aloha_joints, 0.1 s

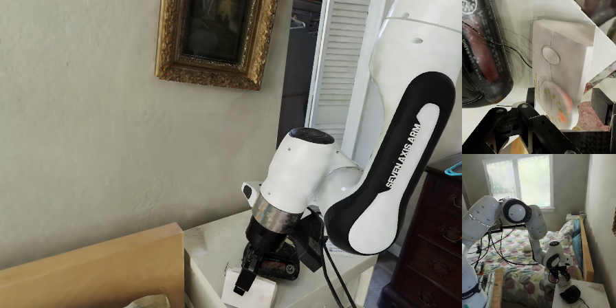R joints 9 47 -1 -118 -18 182 18, 616 117 51, 29 4 -96, -17 99 -1, 64. Camera 431 538 492, 45 -83 -33, -88 -48 3
[0.163, 0.822, -0.023, -2.062, -0.317, 3.172, 0.314, 0.73]

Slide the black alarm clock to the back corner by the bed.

[0.041, 0.650, 0.087, -2.167, -0.339, 3.013, 0.235, 0.70]
